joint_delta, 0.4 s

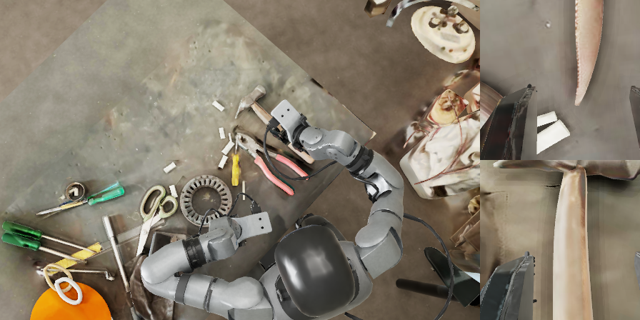R joints -45 -37 23 -4 66 60 -24, 368 -95 73, 65 27 -71, 40 -92 1, 44. L joints -71 67 -70 -55 -49 78 -26, 148 96 56, -4 -20 -98, -99 14 1, 42. Camera 104 112 1385, 15 -6 -99, -38 -92 0

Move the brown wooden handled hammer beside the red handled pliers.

R413574580716445497563492 L391586422674599308312511
